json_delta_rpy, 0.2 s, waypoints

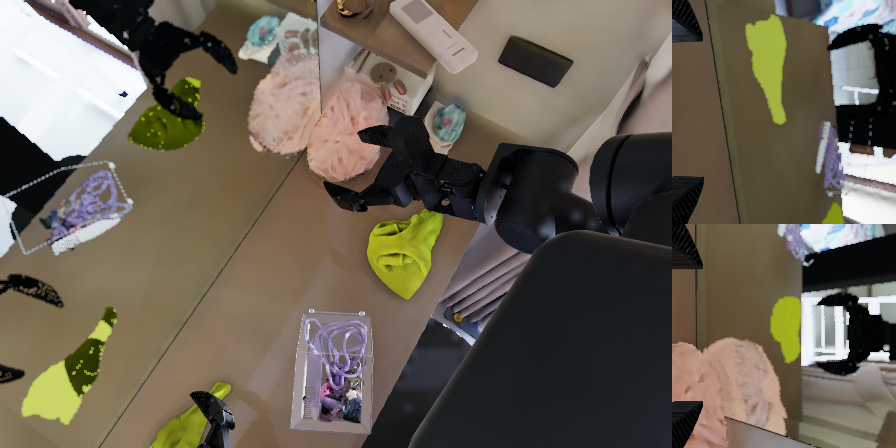R 364 -283 180, 88 -1 -47, 0 -100 0, 105. L 368 216 147, 80 -14 -59, -16 -99 1, 105. Camera 174 42 909, 17 -28 -94, -86 -52 0

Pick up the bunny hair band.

{"right": {"position": {"x": -36.3, "y": -142.5, "z": -10.1}, "rotation": {"roll": -0.5, "pitch": -9.2, "yaw": -25.3}, "grip": 0.72}}
